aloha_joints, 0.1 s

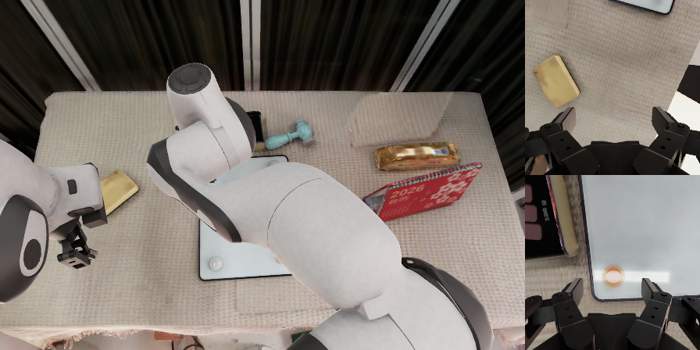R joints 29 56 12 -70 -12 125 78, 610 201 47, 2 -1 -100, -99 -16 -1, 66. L joints 11 -20 7 -155 3 138 33, 378 367 195, 3 0 -100, -89 -46 -3, 85. Camera 260 47 847, 39 4 -92, 15 -99 3
[0.188, -0.342, 0.126, -2.711, 0.052, 2.403, 0.575, 1.00, 0.507, 0.973, 0.202, -1.216, -0.217, 2.176, 1.368, 0.78]

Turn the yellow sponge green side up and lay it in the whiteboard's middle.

[0.222, 0.092, 0.138, -2.452, -0.030, 2.540, 0.357, 1.00, 0.392, 0.631, 0.223, -1.675, -0.179, 2.279, 1.367, 1.00]
